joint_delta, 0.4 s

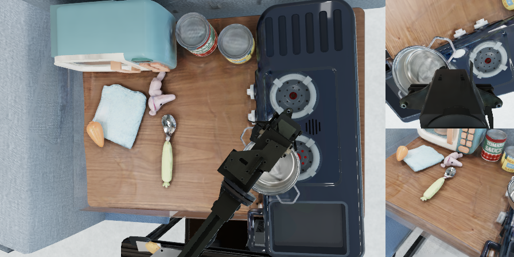R joints -32 25 -18 2 85 -105, 335 -202 110, -3 1 -100, 96 -29 -3, 9. Camera 366 -222 750, -3 26 -97, 7 -96 -26

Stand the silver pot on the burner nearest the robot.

R470582395493534397491
